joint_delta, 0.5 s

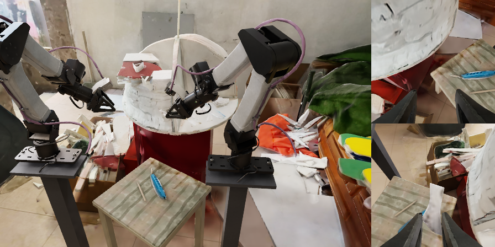R joints 34 71 24 0 -35 -32, 186 -68 689, 14 79 -59, 99 -17 1, 19. L joints -4 73 26 -12 45 50, 246 172 680, 31 -73 -61, -92 -39 -1, 39. Camera -647 -187 1158, 85 6 -52, 7 -100 0

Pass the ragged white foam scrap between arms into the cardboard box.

R597563525613476564481 L405394550303567559501
